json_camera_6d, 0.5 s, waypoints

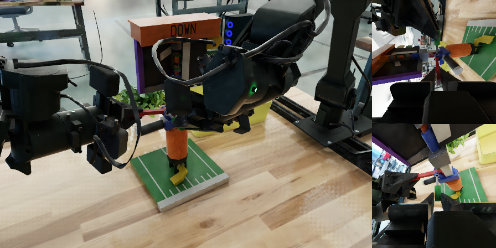R -7 1 495, -67 34 66, 74 20 65, 12. L -91 -20 506, 67 -22 71, -19 87 45, 7. Camera 452, 0 -83 -55
{"right": {"position": [-0.007, 0.001, 0.495], "rotation": [-0.091, -0.919, 0.383, 0.736, 0.198, 0.647], "gripper": 0.012}, "left": {"position": [-0.091, -0.020, 0.506], "rotation": [0.716, 0.441, -0.541, -0.194, 0.870, 0.452], "gripper": 0.007}}

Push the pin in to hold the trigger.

{"right": {"position": [-0.010, -0.001, 0.499], "rotation": [-0.094, -0.920, 0.381, 0.740, 0.191, 0.645], "gripper": 0.000}, "left": {"position": [-0.091, -0.020, 0.506], "rotation": [0.718, 0.435, -0.544, -0.190, 0.874, 0.448], "gripper": 0.000}}
